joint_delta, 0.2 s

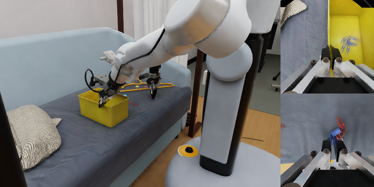R joints -12 69 -65 76 136 -14 63, 381 -38 14, 0 0 -100, -12 -99 0, 8. L joints 68 -44 -2 -99 -60 27 -27, 430 307 88, 59 -1 -81, -2 -100 0, 3. Camera -156 846 484, 53 -75 -40, -82 -58 0

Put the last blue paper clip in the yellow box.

R500500500500499499500492 L500500500500500500500497
